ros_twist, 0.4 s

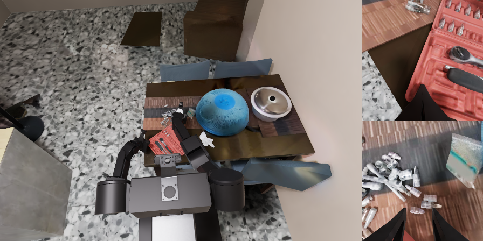R 607 -55 39, 50 -5 -86, -23 -97 -8, 34. L 447 154 31, 53 -50 -68, -59 -80 13, 0. Camera -176 -41 1226, 54 -2 -84, -7 -100 -2

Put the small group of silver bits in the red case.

right_twist: {linear: {x: -0.002, y: 0.001, z: -0.001}, angular: {x: 0.00, y: 0.00, z: 0.00}}
right_gripper: {position: 0.035}
left_twist: {linear: {x: 0.002, y: 0.000, z: 0.006}, angular: {x: 0.00, y: -0.03, z: 0.00}}
left_gripper: {position: 0.000}
